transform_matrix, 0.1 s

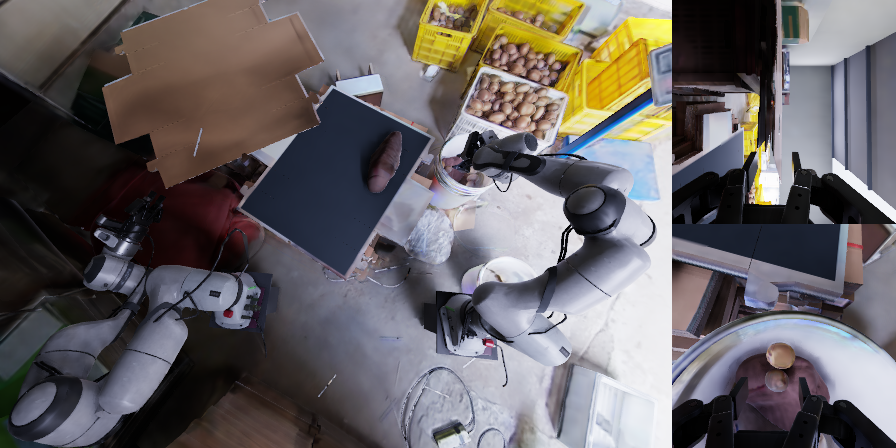R 686 -462 350, 27 35 -90, 94 -30 17, 56. L 299 724 623, 94 -35 3, -3 0 100, 40. Camera 24 10 1466, 26 6 -96, 10 -99 -4
right matrix: 0.209 0.941 0.267 0.686 0.891 -0.295 0.345 -0.462 0.404 0.165 -0.900 0.350; gripper: 0.056
left matrix: 0.353 -0.029 0.935 0.299 0.936 -0.002 -0.353 0.724 0.013 1.000 0.026 0.623; gripper: 0.040

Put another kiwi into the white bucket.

right matrix: 0.216 0.938 0.271 0.689 0.888 -0.304 0.345 -0.462 0.406 0.166 -0.899 0.348
left matrix: 0.354 -0.028 0.935 0.299 0.935 -0.003 -0.354 0.724 0.013 1.000 0.025 0.623
